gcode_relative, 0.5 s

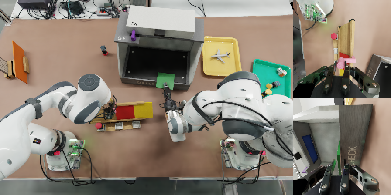R 343 -89 89, 98 21 0, 0 -1 -100, 32. L 150 204 208, 0 -1 -100, 100 8 -1, 26. Camera -88 16 1042, 35 1 -94, 0 -100 -1

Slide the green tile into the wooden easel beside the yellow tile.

T1 G91 G1 X-0.2 Y0.5 Z0.0 A0.2 B0.2 C-0.3 S0.0
T2 G91 G1 X0.0 Y0.0 Z0.0 A0.0 B0.0 C0.0 S0.4
